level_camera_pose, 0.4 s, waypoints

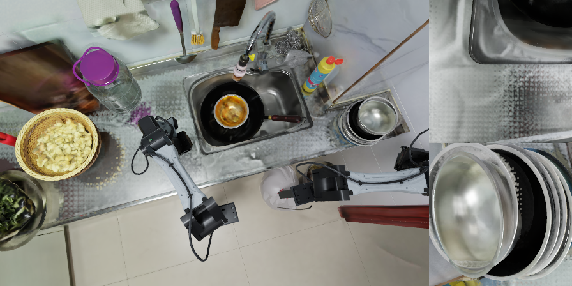R 634 815 167, 30 70 64, -2 68 -73, 25. L -99 893 207, 34 91 25, 83 -42 38, 25. Camera 1085, 0 97 23, 100 0 0
R659704292530570564498568427025 L475723302534591525583458538025

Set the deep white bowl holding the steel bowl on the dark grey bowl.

R657706291528572564498567426026 L475723302535591524583458538026
